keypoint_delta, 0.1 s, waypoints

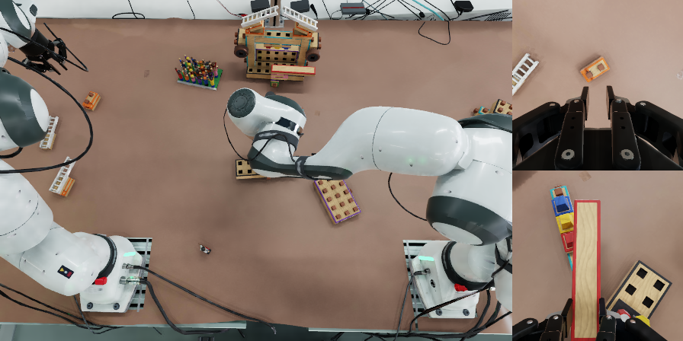R 42 930 419, 23 96 18, 63 -1 -77, 31. L -643 834 639, 0 100 8, 77 -5 63, 23. Camera 1044, -1 95 33, 100 1 0

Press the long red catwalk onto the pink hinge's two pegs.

R502490494520499475480500523 L501500500502500502496500496
